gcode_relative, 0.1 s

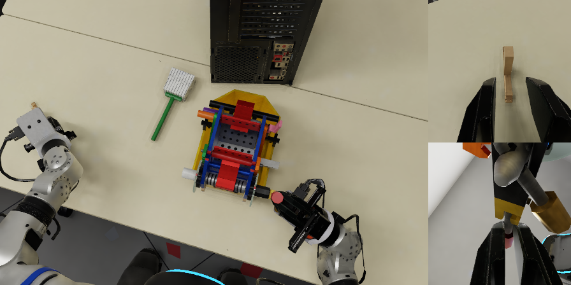R 252 -82 236, 12 79 60, -91 33 -26, 7. L 306 423 45, 54 68 -50, 78 -62 0, 27. Camera 81 -28 942, 31 10 -95, 30 -96 0

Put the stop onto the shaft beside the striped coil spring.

T1 G91 G1 X0.0 Y0.0 Z0.0 A0.0 B0.0 C0.0 S0.0
T2 G91 G1 X3.6 Y4.7 Z-4.2 A-0.4 B0.0 C0.3 S26.5
